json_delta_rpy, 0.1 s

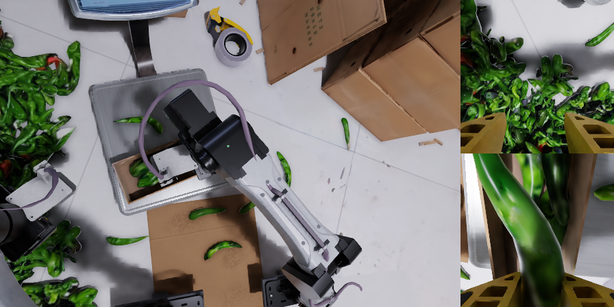R 379 88 225, 6 5 -100, 93 35 7, 22. L 278 397 266, -1 1 -100, -75 -67 0, 44. Camera 314 177 851, 9 -26 -96, -9 -96 25

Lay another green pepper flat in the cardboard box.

{"right": {"position": {"x": -0.7, "y": -0.7, "z": -12.5}, "rotation": {"roll": -0.5, "pitch": 0.7, "yaw": -0.1}, "grip": 0.18}}
